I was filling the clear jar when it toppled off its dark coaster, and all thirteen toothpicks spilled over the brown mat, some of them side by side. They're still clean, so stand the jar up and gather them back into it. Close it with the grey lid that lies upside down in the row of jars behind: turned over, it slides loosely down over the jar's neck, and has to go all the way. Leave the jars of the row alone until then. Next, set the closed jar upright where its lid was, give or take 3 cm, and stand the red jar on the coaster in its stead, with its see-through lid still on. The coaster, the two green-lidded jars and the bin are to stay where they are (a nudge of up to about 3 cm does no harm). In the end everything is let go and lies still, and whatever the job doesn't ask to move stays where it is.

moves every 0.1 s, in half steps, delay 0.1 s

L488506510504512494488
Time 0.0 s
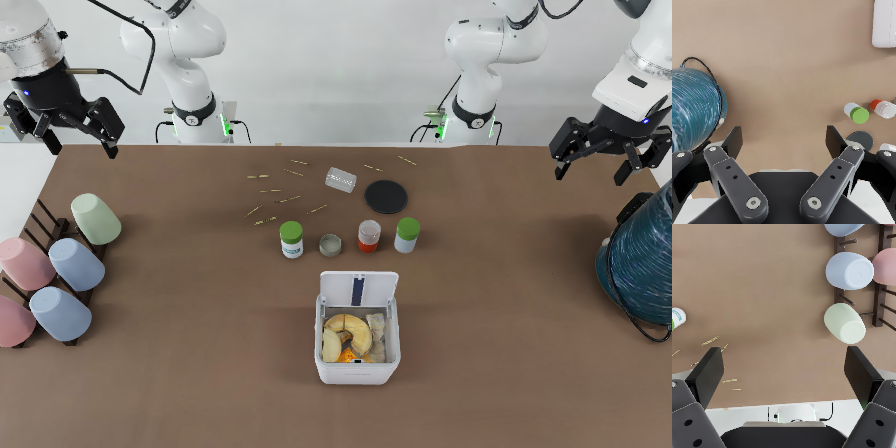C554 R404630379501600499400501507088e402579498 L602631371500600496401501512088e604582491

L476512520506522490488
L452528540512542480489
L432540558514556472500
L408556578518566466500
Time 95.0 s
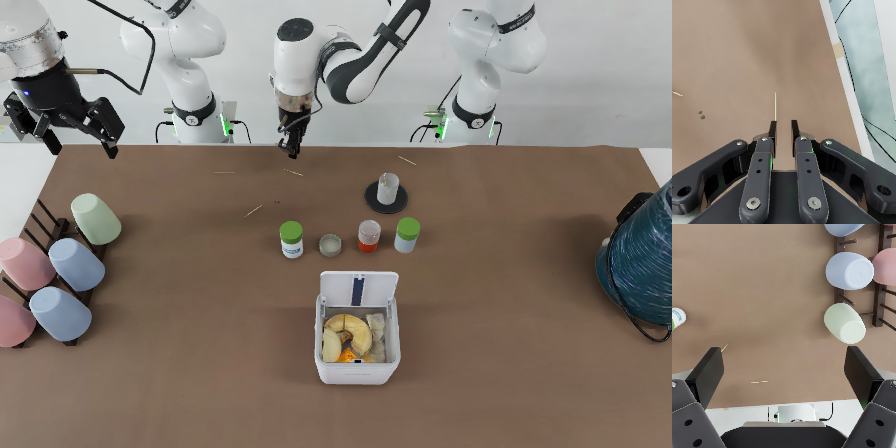C554 R404630379501600499400501507088e402579498 L475710460497600504535497594018e577587496

L476538482492496494500
L492522478490498496500
L496508482488498498500
L494500486488498500500
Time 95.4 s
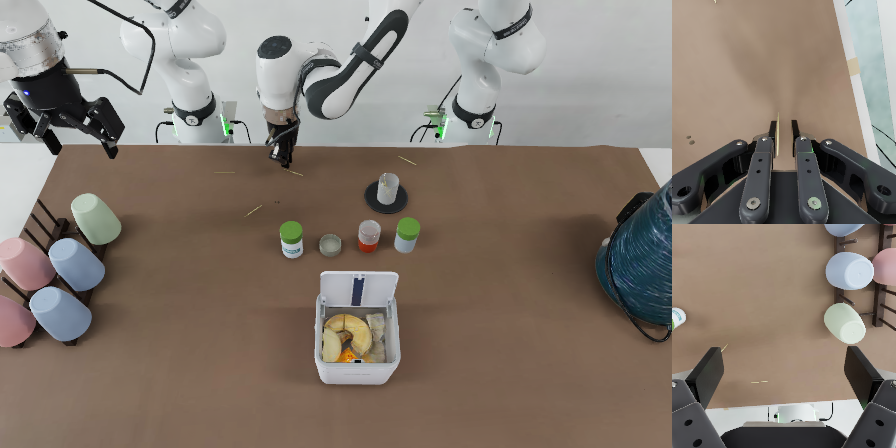C554 R404630379501600499400501507088e402579498 L473717459500600505534495594018e571591490

L492500490488498500500
L492504490490498502500
L492508490490498502500
L492510490490500502500
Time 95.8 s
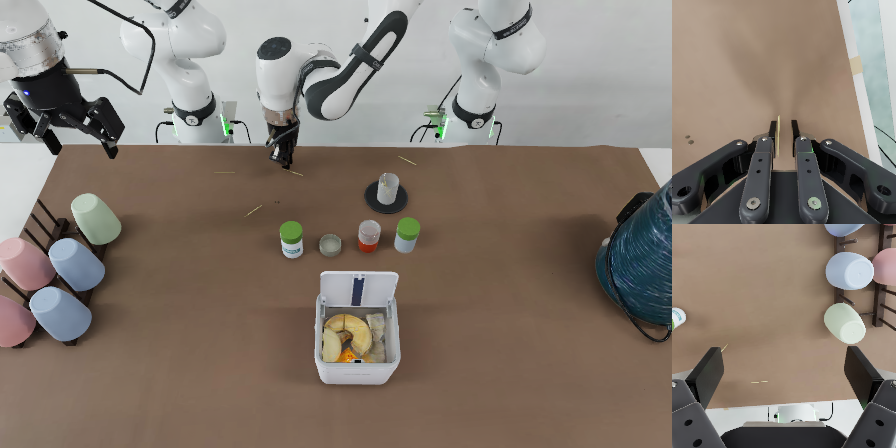C554 R404630379501600499400501507088e402579498 L473718459501600505534495594018e570592489

L492510490490500502500
L492508490488500502500
L492504488488500502500
L492500490488498502500
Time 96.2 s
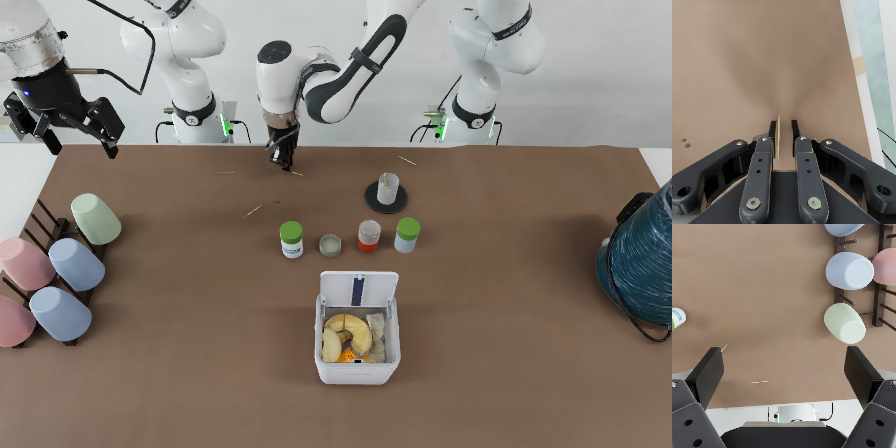C554 R404630379501600499400501507088e402579498 L473719459501600505534495594018e570592489

L492498490488498502500
L492496490488498502500
L492496490488500502500
L494496494492500502500
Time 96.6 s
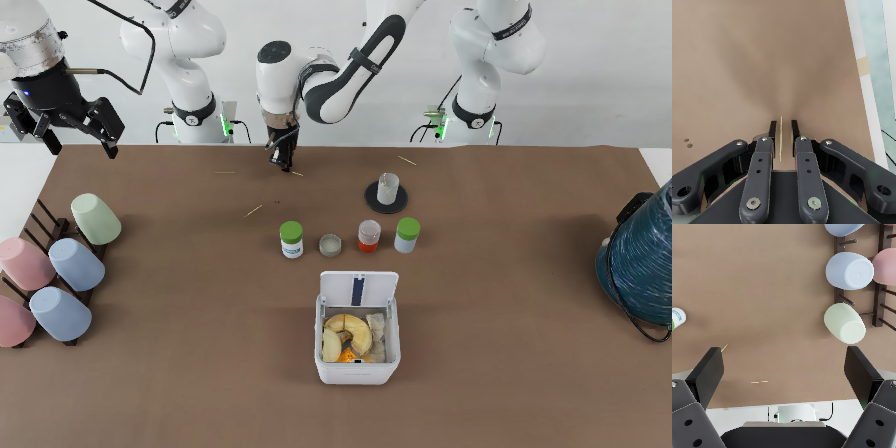C554 R404630379501600499400501507088e402579498 L472719458500600503534497594018e569592489

L498496496
L502496496
L504496496
L504496498
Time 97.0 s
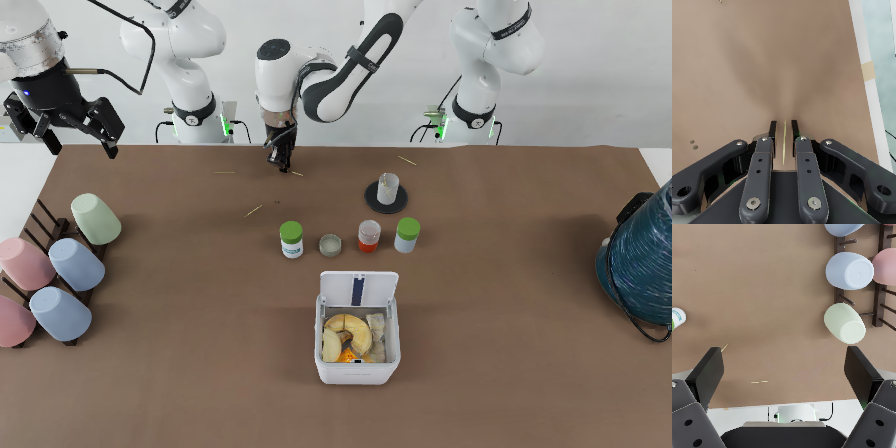C554 R404630379501600499400501507088e402579498 L471720458500600501534499594018e569592489

L504496500
L504496502
L504496502
L504496502
L504498502
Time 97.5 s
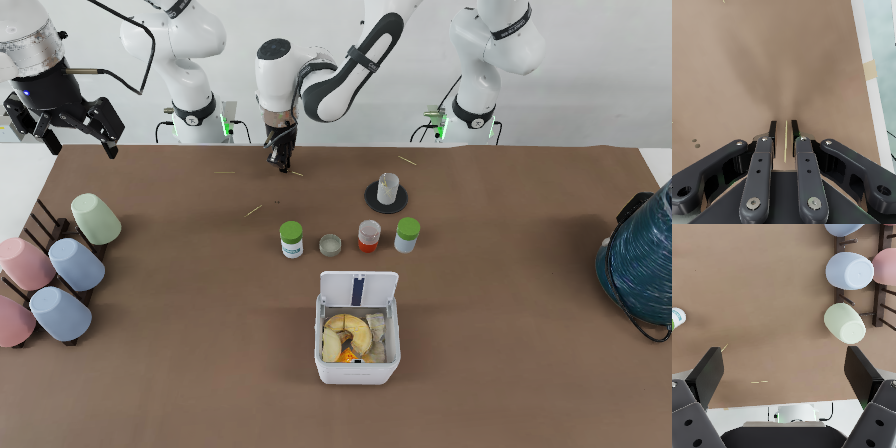C554 R404630379501600499400501507088e402579498 L471719458500600501534500594018e569592489

L504500502
hold
hold
hold
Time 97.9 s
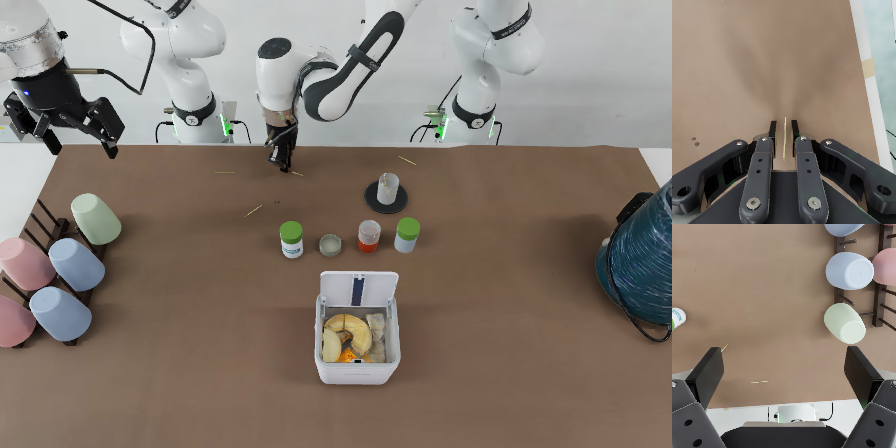C554 R404630379501600499400501507088e402579498 L472719458500600500534500594018e569592490

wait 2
L498504500
L498508500
L498510500
L498514500
L496516498
L496518498
L494520498
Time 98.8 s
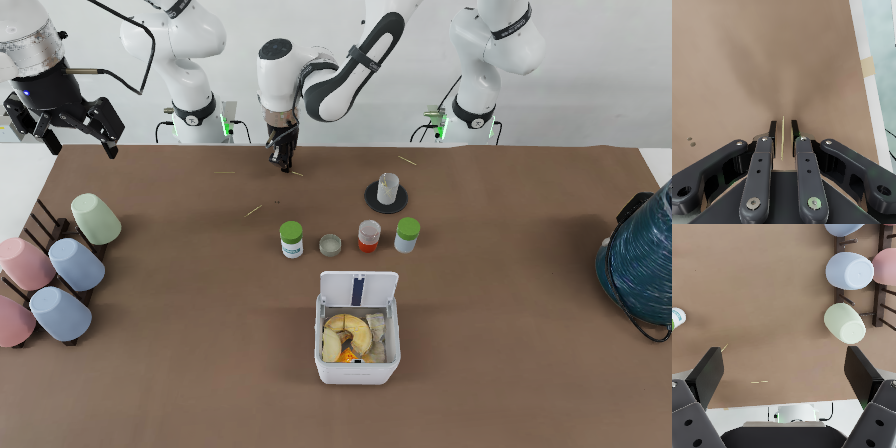C554 R404630379501600499400501507088e402579498 L472720459500600501534499594018e569592490

L494522496
L492522496
L492522496
L490522496
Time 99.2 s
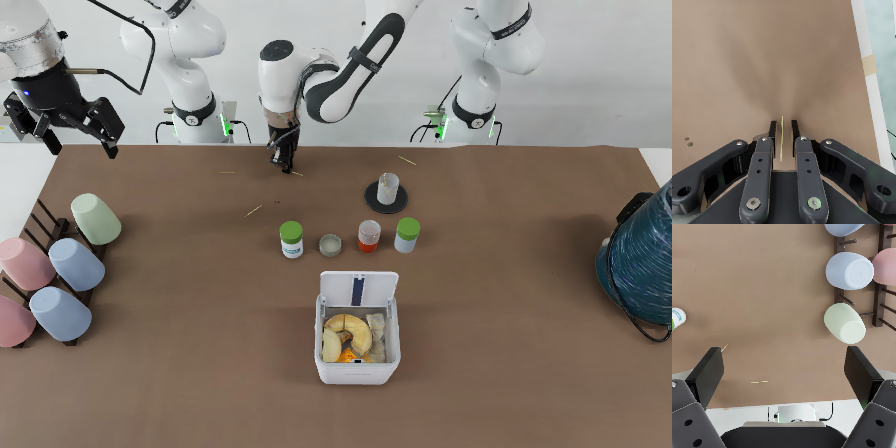C554 R404630379501600499400501507088e402579498 L473721459500600500534500594018e569592490

L490520496
L490520496500500500482
L490520498500500500482
L490510498500500500483
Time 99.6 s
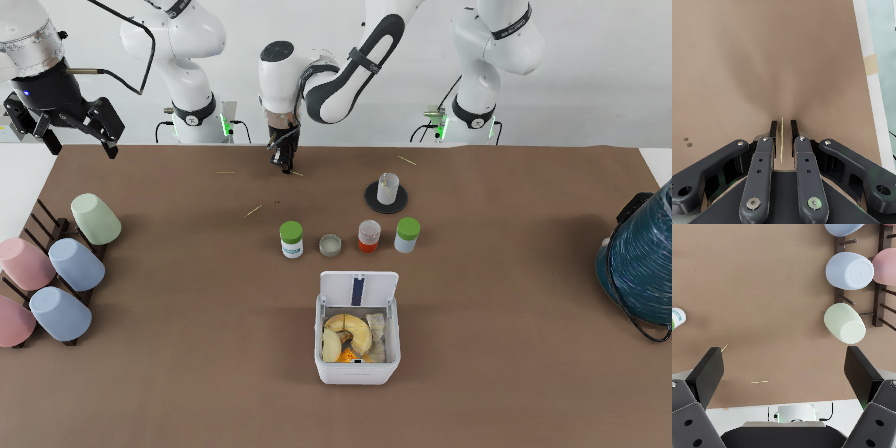C554 R404630379501600499400501507088e402579498 L473721458500600500534500594001e569592490

L490500498
L492474498502500502500
L494446496504500506500
L512410492510502522499
L532384488518504534499
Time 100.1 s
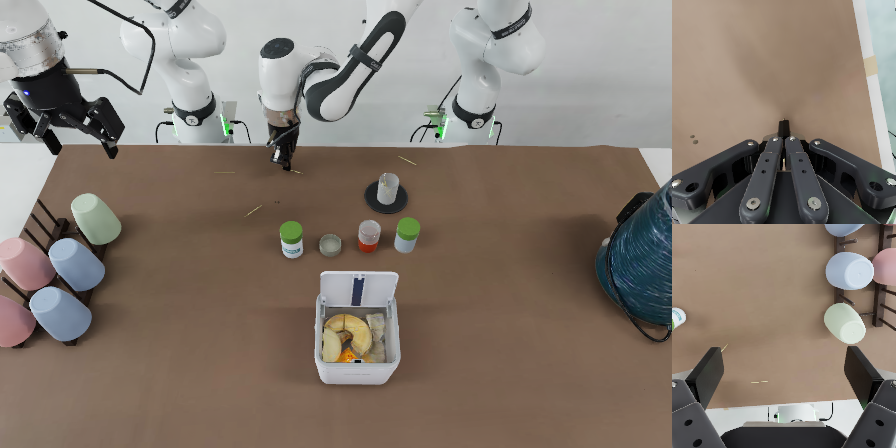C554 R404630379501600499400501507088e402579498 L472718458498600500533501594001e571591491

L568380478520506544499
L596388470518506548499
L626398465516506550499
L640404465516506552499
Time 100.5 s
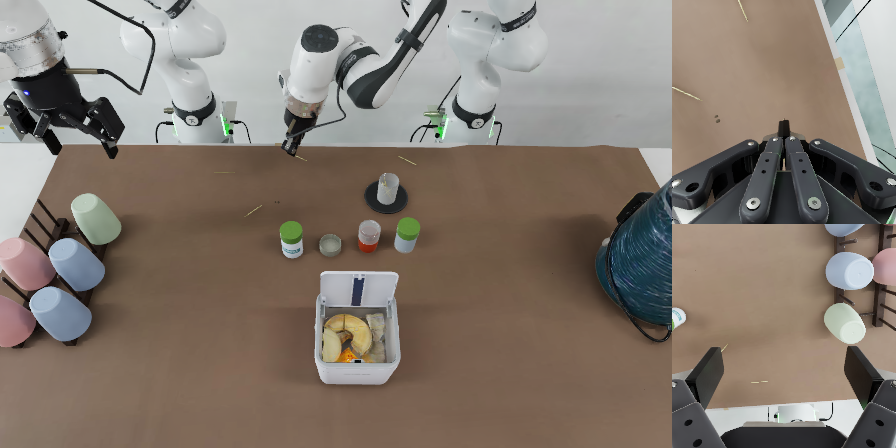C554 R404630379501600499400501507088e402579498 L481699453472595515535496593001e586582503

L650410463516506554499
L652410463518506556499
L650418463520506560499
L644426463522506564499
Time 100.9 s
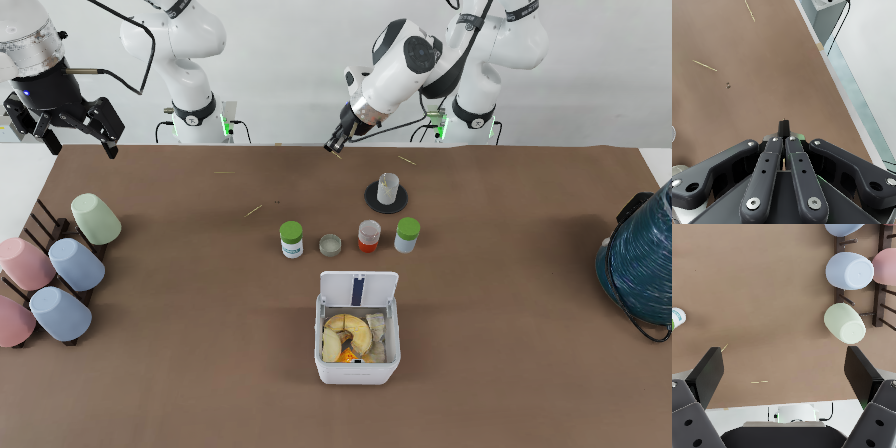C554 R404630379501600499400501507088e402579498 L506687446449583524537496593001e598578517

L634450463524508572499
L624468461526508578499
L586494464522506570499
L552516464518504560499
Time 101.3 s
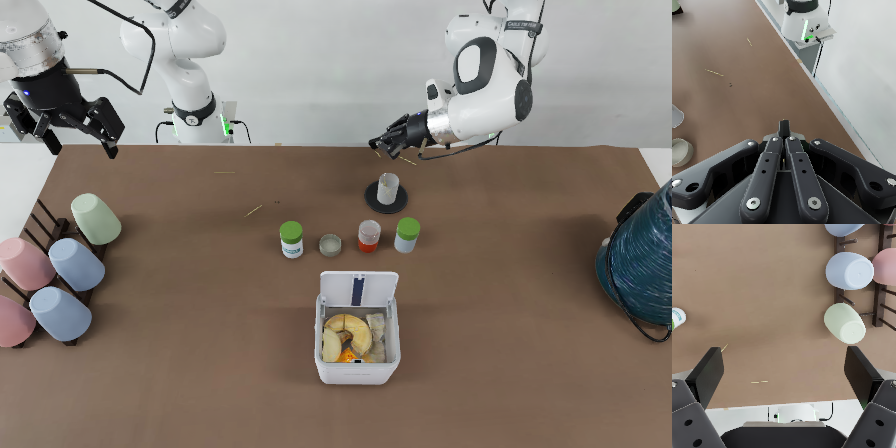C554 R404630379501600499400501507088e402579498 L527681442428561534541497591001e604577518

L510520470510504540499
L486512474506504524499
L476498474502502516499
L476484474498502512499
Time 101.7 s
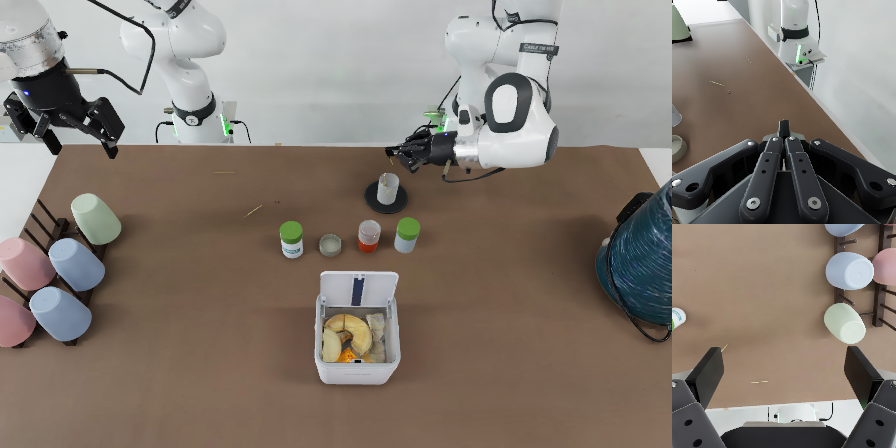C554 R404630379501600499400501507088e402579498 L534685441420546539542497591001e604578508

L478482478496500512499
L480484480496500510499
L484490484498500508499
L490498488
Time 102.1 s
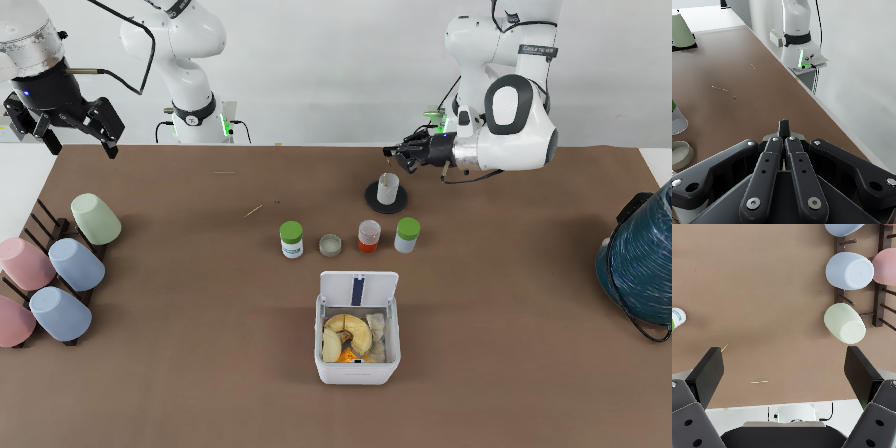C554 R404630379501600499400501507088e402579498 L532683439418543538542499591001e603578506

L494502492
L500504496
hold
hold
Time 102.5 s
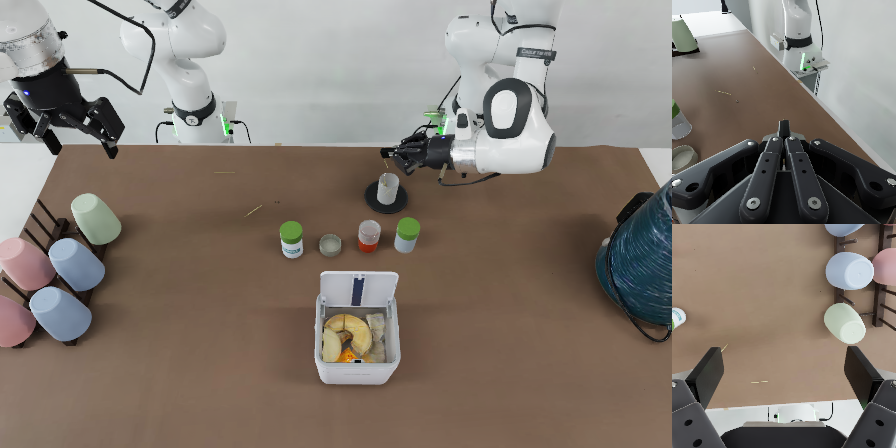C554 R404630379501600499400501507088e402579498 L531683438418542538542500591001e603579504

hold
hold
hold
hold
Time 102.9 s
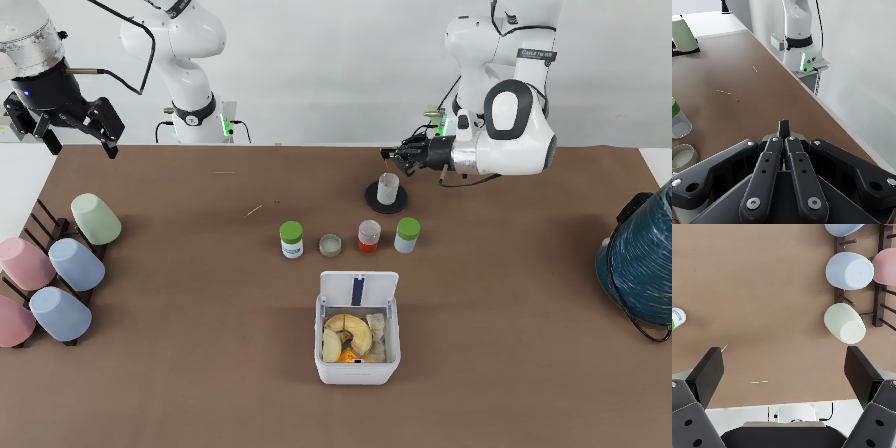C554 R404630379501600499400501507088e402579498 L531683438418542538542500591001e603579504

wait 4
L504512500
L508528498
L516554494
L522580492
L522596490
L520600490
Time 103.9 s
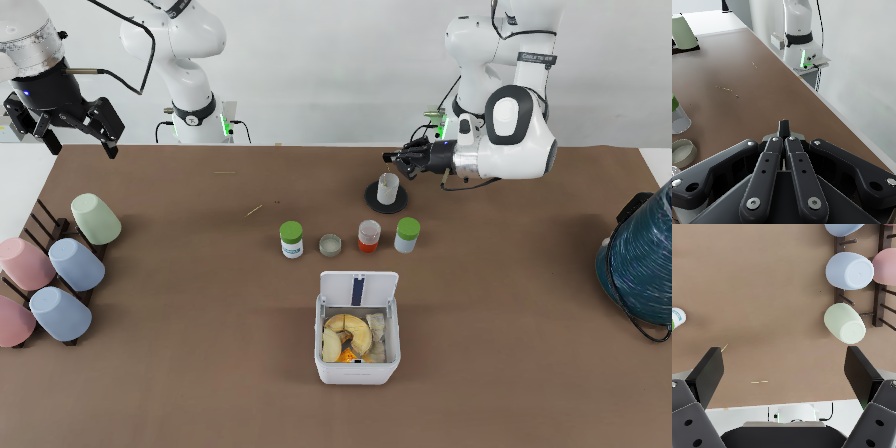C554 R404630379501600499400501507088e402579498 L533688438418542538542501591001e602579501

L514580490
L506558490
L502536488500500500514
L500522486498500498511
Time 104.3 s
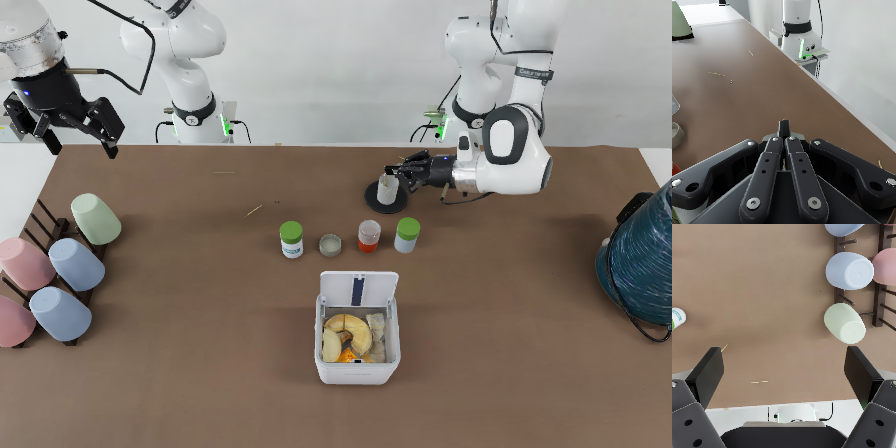C554 R404630379501600499400501507088e402579498 L535698438418541539543500590002e601581493

L498506488498498496510
L496496490498498494500
L462484498496490476506
L430472506492484460506
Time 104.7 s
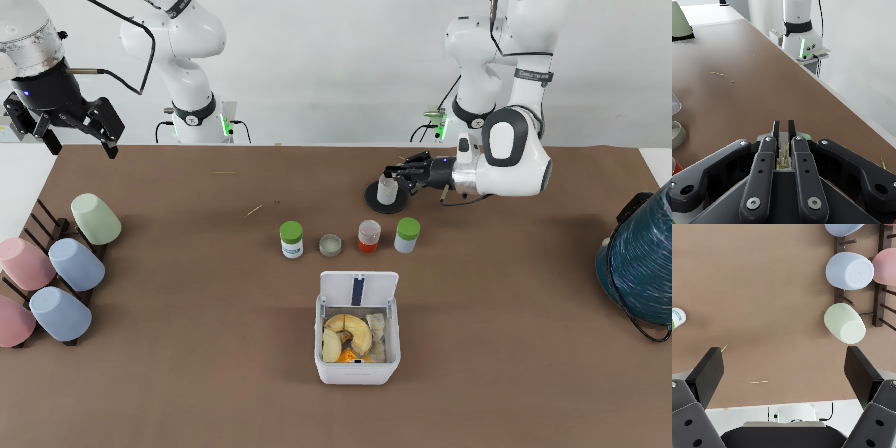C554 R404630379501600499400501507088e402579498 L535698437418542538542500591012e601581494

L376472523490478444506
L340474543486474436500
L328486553486474438500
L332498551486474444500
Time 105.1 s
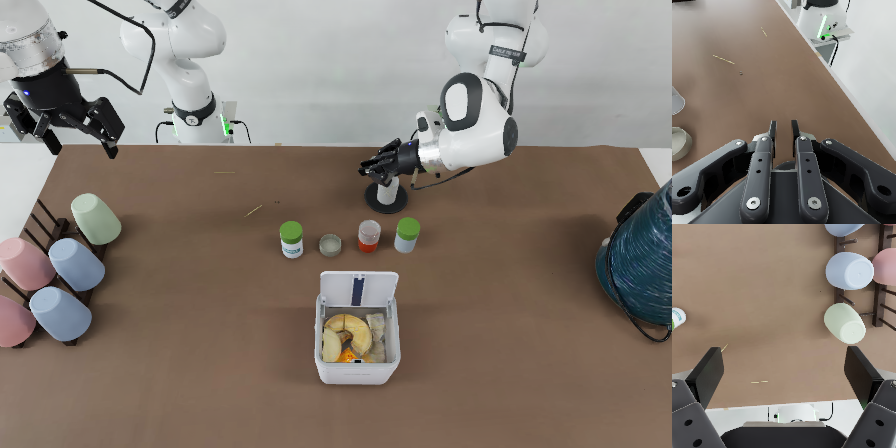C554 R404630379501600499400501507088e402579498 L516695438429564529533493594018e598579505

L342512541490476450500
L348522529490480454500
L344526517492482458500
L338532511494482460500
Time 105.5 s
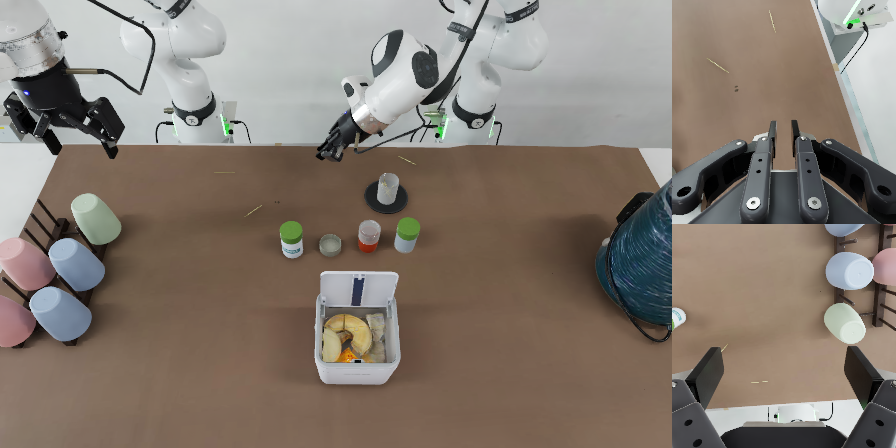C554 R404630379501600499400501507088e402579498 L490694448449585515518493598018e592579510

L334540507494482462500
L330544507494482464500
L322548509494482462500
L316552511494480460500
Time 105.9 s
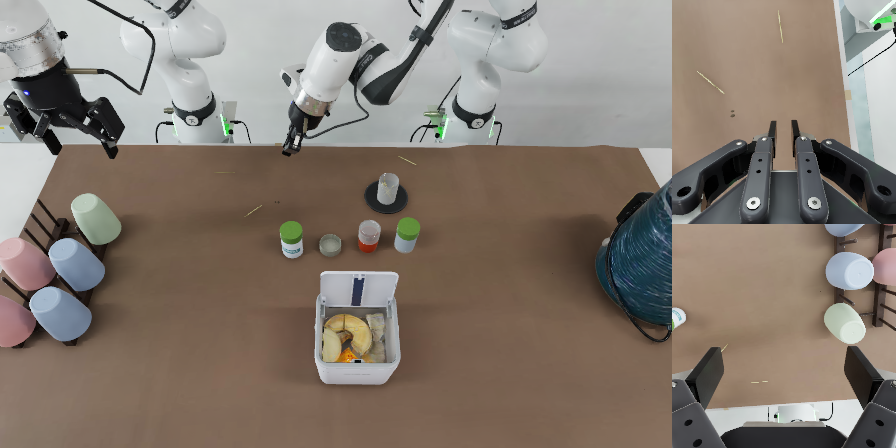C554 R404630379501600499400501507088e402579498 L468697452468594508507494600018e580584500

L328556509494480458500
L342560503492480456500
L364568497492482460500
L380574491490484462500
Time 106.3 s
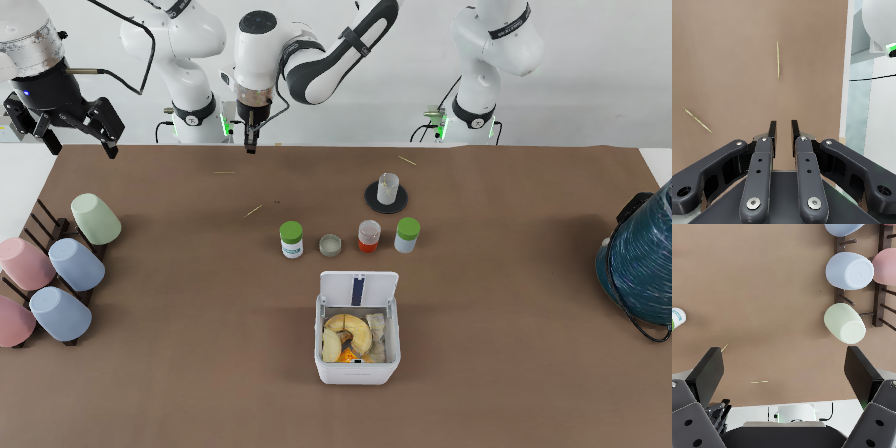C554 R404630379501600499400501507088e402579498 L447702458488599505497495600018e563596491

L408576486490490474500
L432576482490492484500
L458564480492496490500
L478550478492496494500
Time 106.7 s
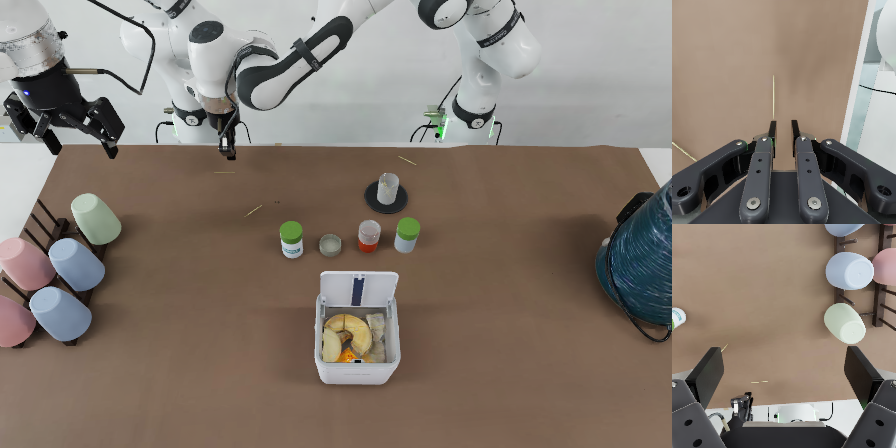C554 R404630379501600499400501507088e402579498 L436712458498600505492495600018e549609487

L488534480490498494500
L492526484488498496500
L494524488488500496500
L494528490490500496500
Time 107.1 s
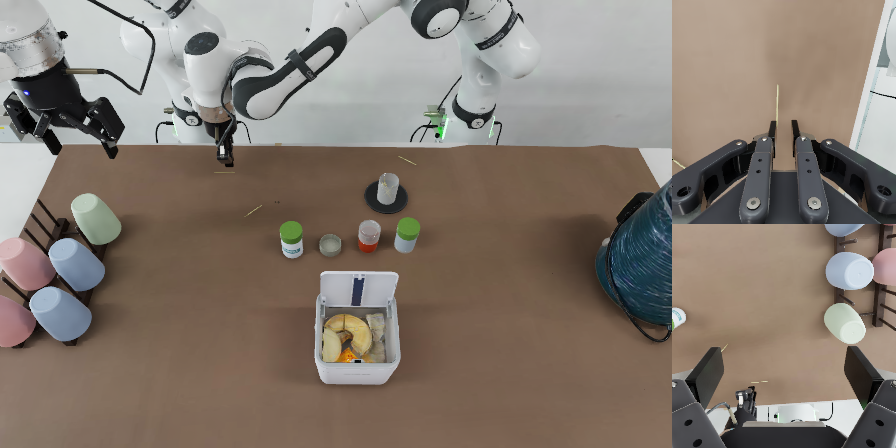C554 R404630379501600499400501507088e402579498 L435714457498600505492495600018e547613486

L494532490490500496500
L494534488490500496500
L494532488490500496500
L492530488490500498500
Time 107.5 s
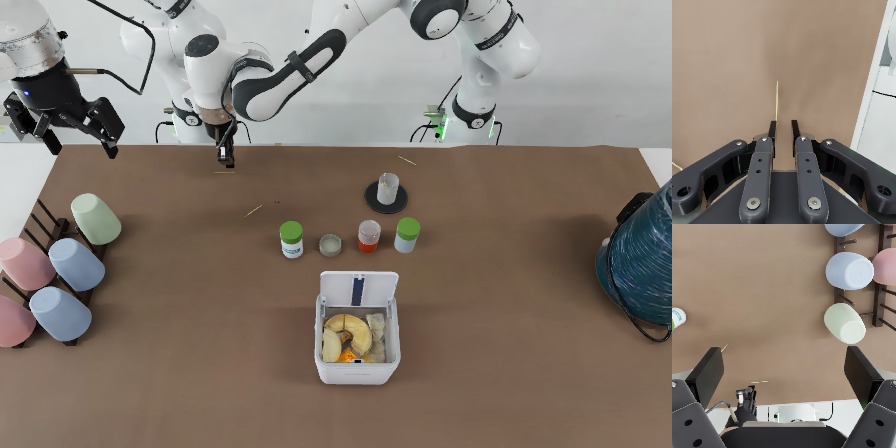C554 R404630379501600499400501507088e402579498 L436716457499600505492495600018e547613486

L490526488488500498500
L490522488488500498500
L490520488488500498500
L488520488488500498500
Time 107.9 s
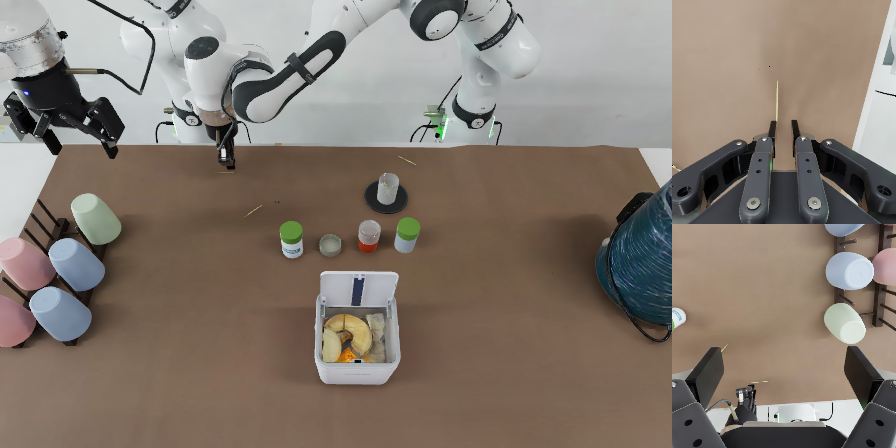C554 R404630379501600499400501507088e402579498 L436717457499600505492495600018e546614486

L488520488490498498500
L488518492492498500500
L490514494
L494508494
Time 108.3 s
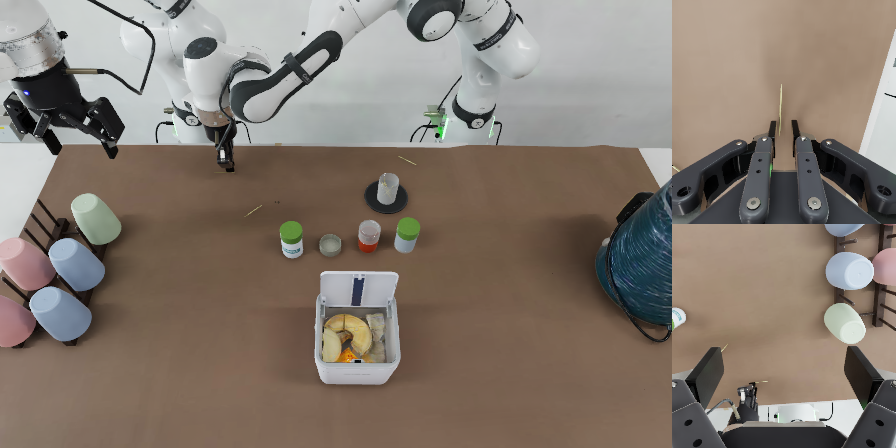C554 R404630379501600499400501507088e402579498 L435719456500600501491499600018e545615487

L498500496
L502496496
L502496498
L504498500
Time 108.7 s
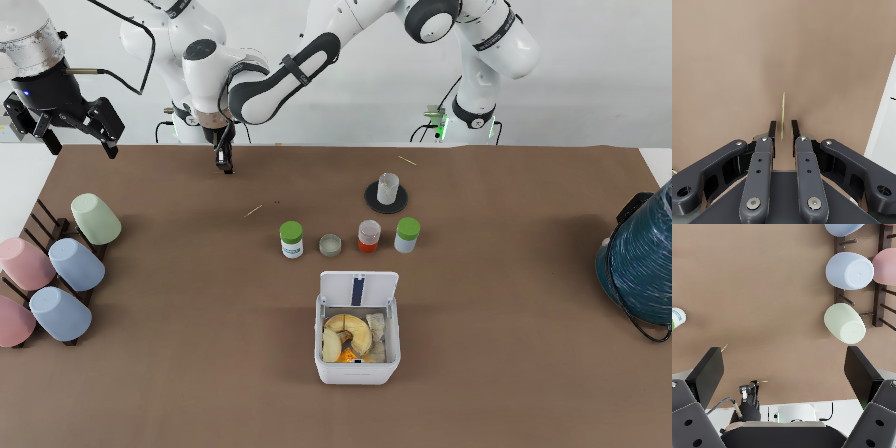C554 R404630379501600499400501507088e402579498 L434719456500600500491500600018e544616487

L504498502
L504498502
L504498502
L504498502
L504498502
L504498502
L504502502
L504506502
L504508502
L504512502
L504516502
L504518502
L502520500
L500520500
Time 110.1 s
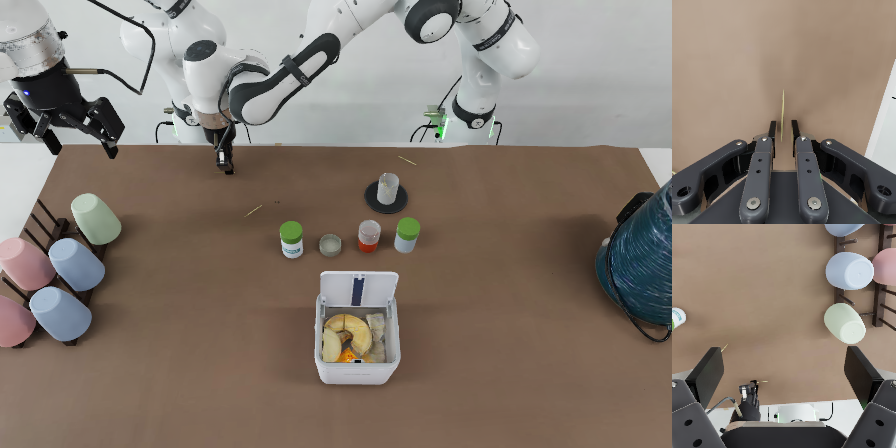C554 R404630379501600499400501507088e402579498 L435721456500600501491500600018e544616487

L498520498
L498518498
L498518498
L498520498
L498520498500500500482
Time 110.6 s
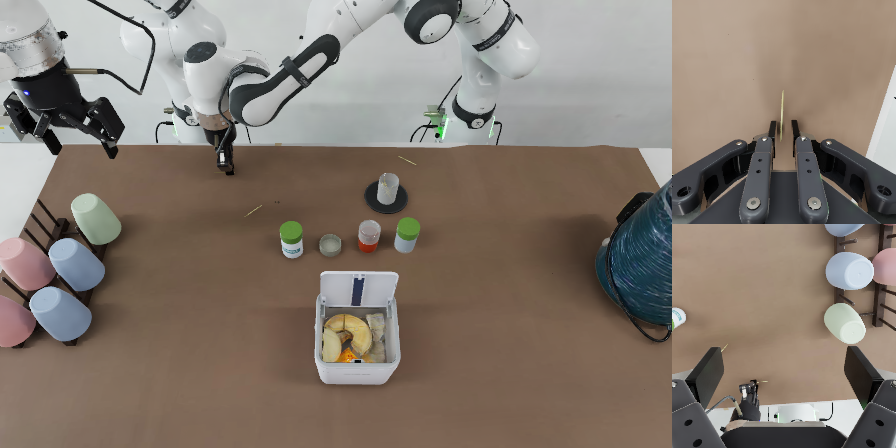C554 R404630379501600499400501507088e402579498 L435721456500600501491499600018e544616487

L498522498500500500482
L498512498500500500483
L498500498
L502476498502496500500
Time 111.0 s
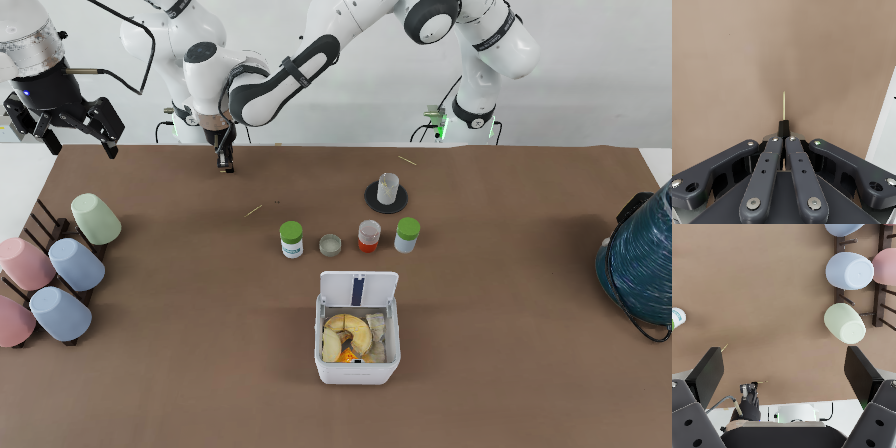C554 R404630379501600499400501507088e402579498 L435721456500600501491499600001e544616487

L504452498504492498500
L528420496520472492499
L550398496534452484499
L578392494546438482499
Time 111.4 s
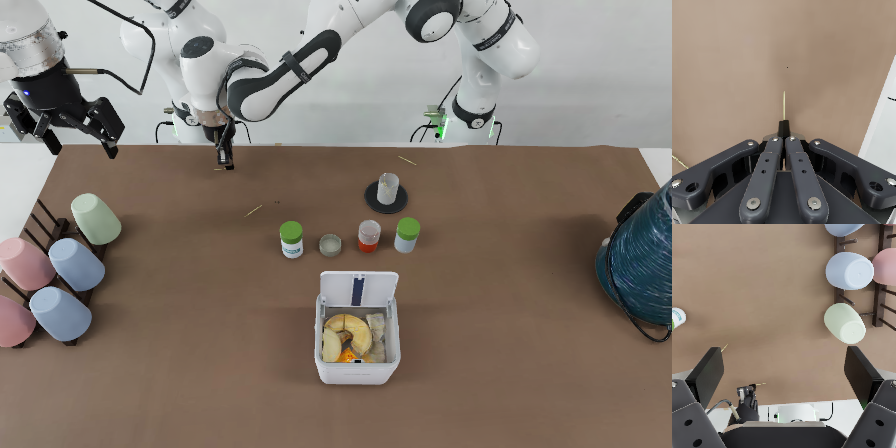C554 R404630379501600499400501507088e402579498 L438714455504600506479496598001e546614486

L594398492552430482499
L616410493554428482499
L632418495554428482499
L654424497554428482499
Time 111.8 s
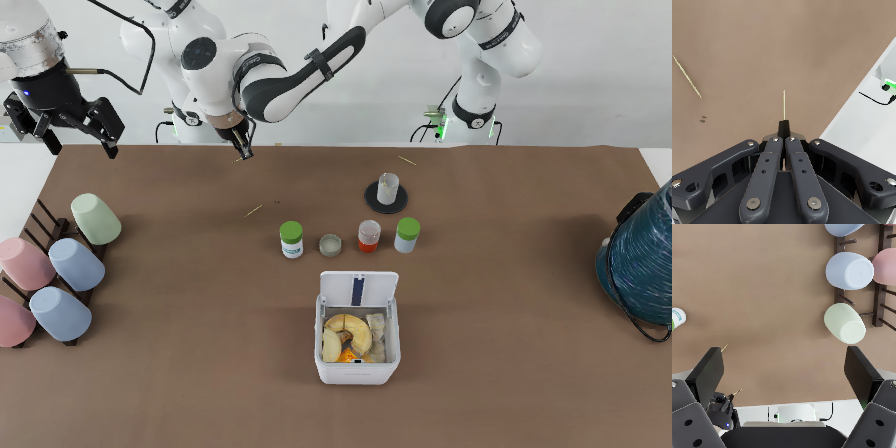C554 R404630379501600499400501507088e402579498 L451701451508596528448480583001e553609482

L670424501554428482499
L676430505552428482499
L678434505550430482499
L674440507548432482499
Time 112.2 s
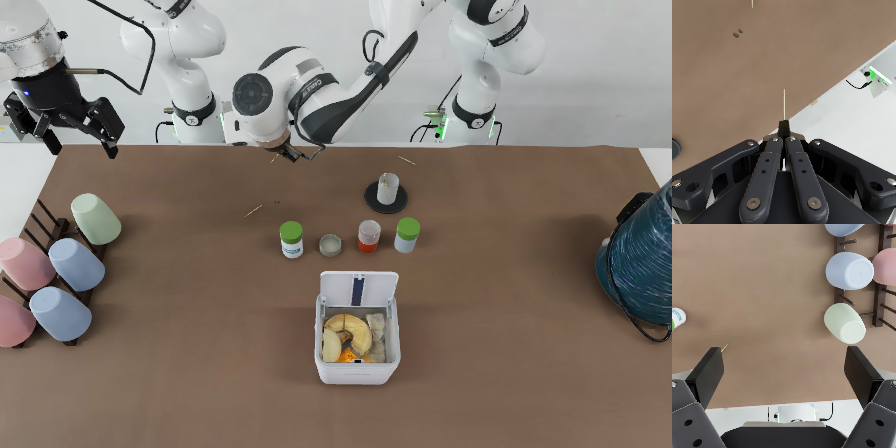C554 R404630379501600499400501507088e402579498 L479689446501582557417469547001e569599478

L670446507546432482499
L664452507546430482499
L660456505548428484499
L648464505550424484499
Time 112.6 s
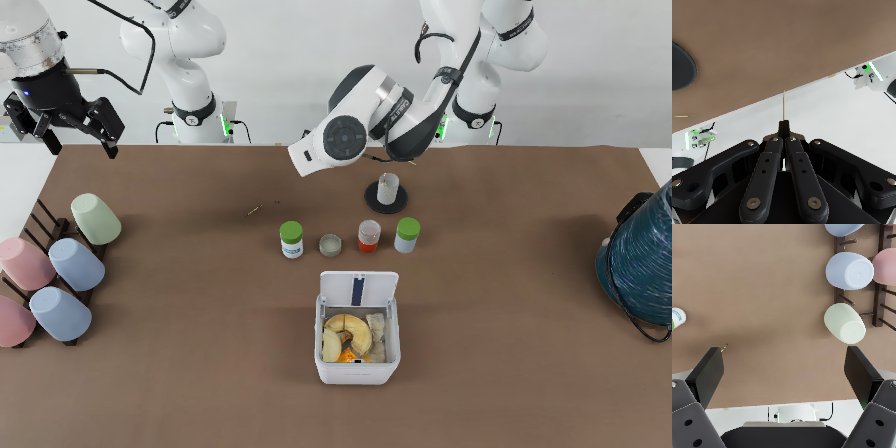C554 R404630379501600499400501507088e402579498 L503683443490570570405473513001e581592480

L636472503550422484499
L616486505550420484499
L598496504552418484499
L566506508544432488499
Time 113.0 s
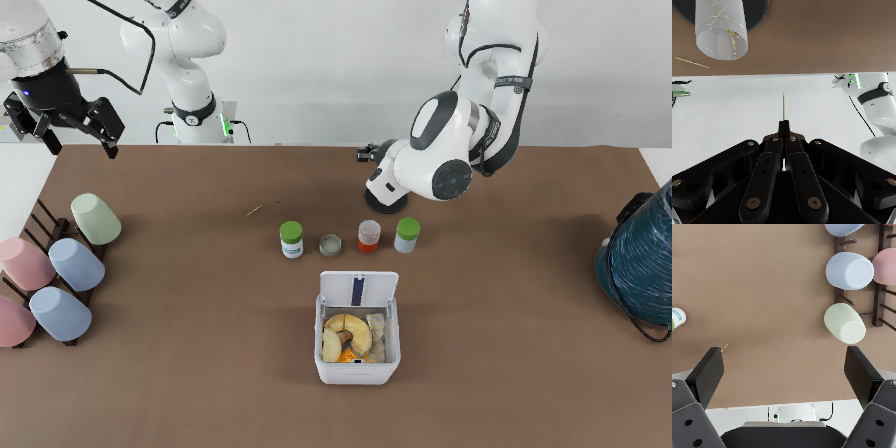C554 R404630379501600499400501507088e402579498 L526681440468555577406487470001e591588482

L542512510536444492499
L512504512522466496499
L492494510512480500499
L480488506504488504499
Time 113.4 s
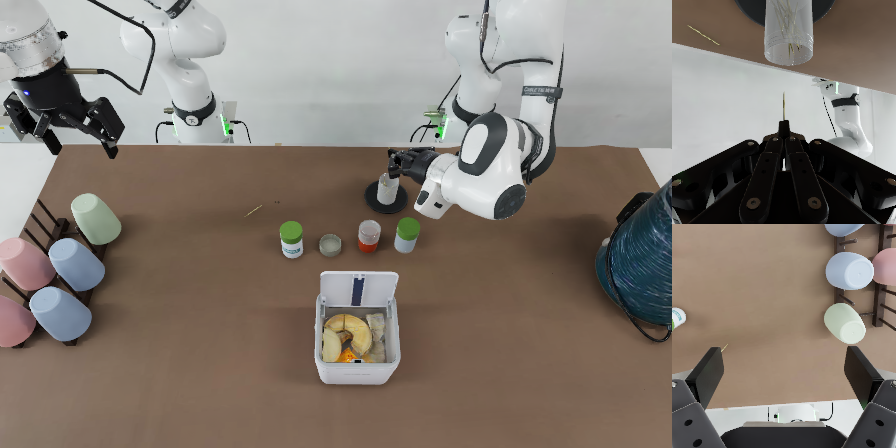C554 R404630379501600499400501507088e402579498 L536685441452544576416501446001e596587482

L478484502500492504499
L480484502500492506499
L480486502498492506499
L484490504498494504499
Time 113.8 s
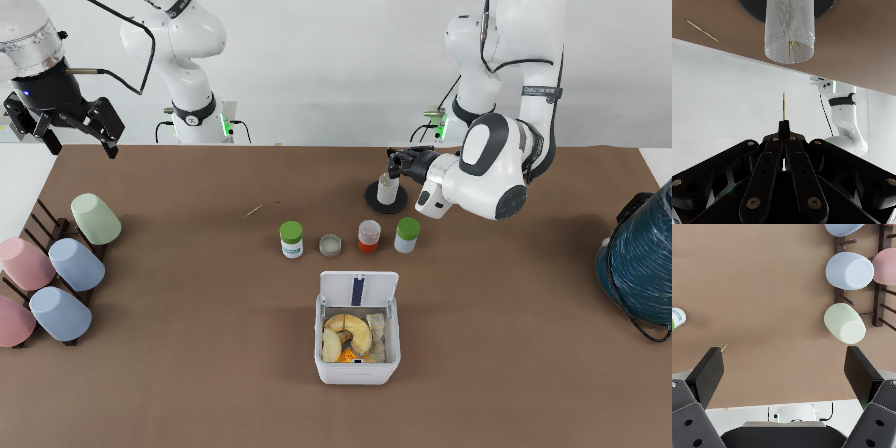C554 R404630379501600499400501507088e402579498 L535684441450543575417501444001e596586483

L490494504
L494498504
hold
hold
